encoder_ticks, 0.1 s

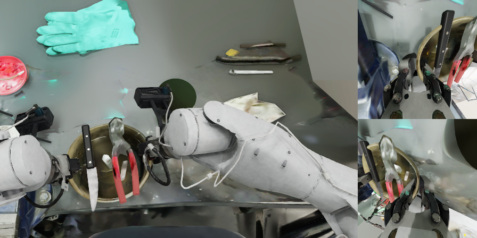R joints -1 -58 9 -100 15 54 61, 426 -8 57, 18 36 -91, 21 -92 -33, 9. L joints 129 46 -128 -121 -80 39 -13, 387 162 56, 26 -20 -95, 18 -95 25, 9. Camera 151 1 871, 40 -9 -91, -4 -100 8
2033,1384,2154,908,2213,2666,2743,9,3521,2566,591,673,1140,2488,1904,9

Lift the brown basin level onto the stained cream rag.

2058,1383,2160,907,2221,2673,2764,0,3487,2560,584,671,1137,2498,1869,0
